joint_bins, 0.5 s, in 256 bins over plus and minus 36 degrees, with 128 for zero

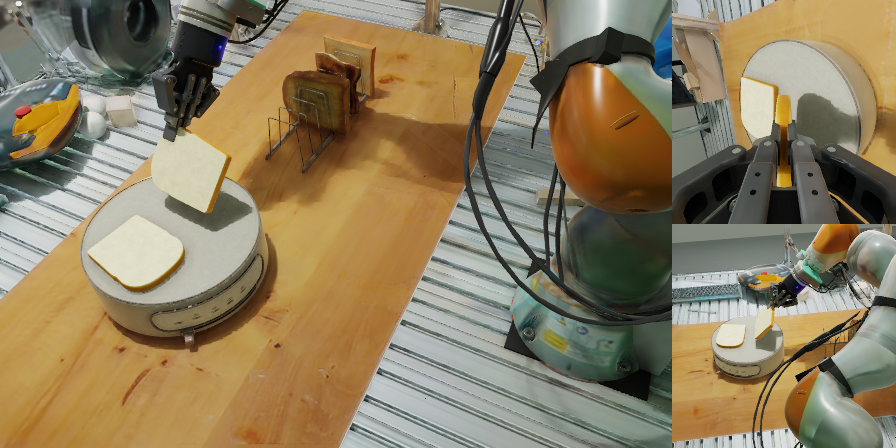R joints -50 63 71 -73 -19 68 13, 644 64 197, 9 65 -76, -7 -76 -65, 9. Camera 99 568 744, 32 -59 -74, -90 -44 -4

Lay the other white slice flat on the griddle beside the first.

130 128 121 122 145 116 124 23
